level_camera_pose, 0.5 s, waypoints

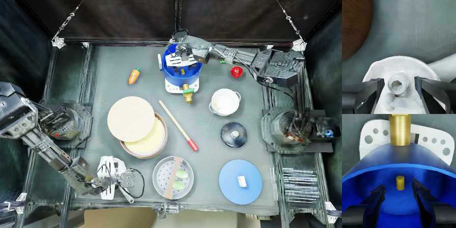R 51 866 467, -1 99 11, -99 1 -16, 43. L -223 895 27, 19 96 23, 3 22 -97, 40. Camera 924, 0 96 29, 100 0 0
R513717367499599511401501484043 L444724257519596523503522403040

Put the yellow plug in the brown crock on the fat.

R513720367499599511401501484040 L443715258517596524501524403041
